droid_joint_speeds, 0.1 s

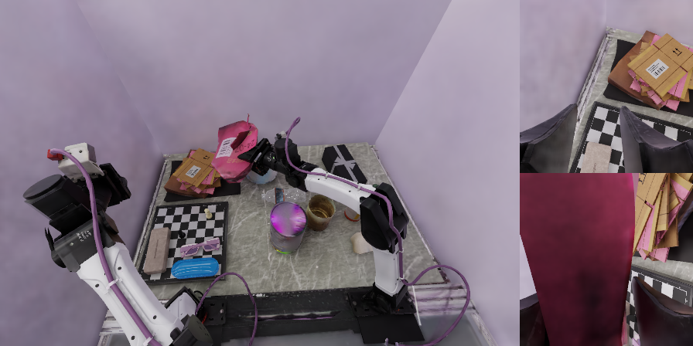R joints 38 118 94 9 -8 71, 455 119 240, 67 70 -25, 5 -38 -93, 53. L joints 43 58 78 -36 25 7, 269 459 386, 93 27 -25, 28 -96 0, 40. Camera -82 72 826, 63 -1 -78, -5 -100 -3

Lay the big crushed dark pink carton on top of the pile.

[0.08, 0.28, 0.27, 0.10, 0.02, 0.20, 0.51, 0.00, 0.00, 0.00, 0.00, 0.00, 0.00, 0.55]
